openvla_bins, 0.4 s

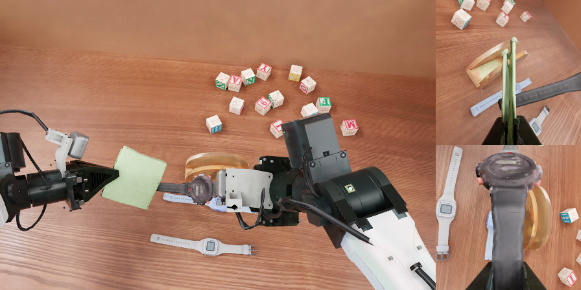R 52 77 629, -48 9 87, 3 -99 13, 18. L -198 56 703, 84 -15 53, 55 23 -81, 5. Camera 805, 2 -50 -87

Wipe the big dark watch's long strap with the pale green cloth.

128 128 128 128 128 128 0 95 125 119 131 127 128 0
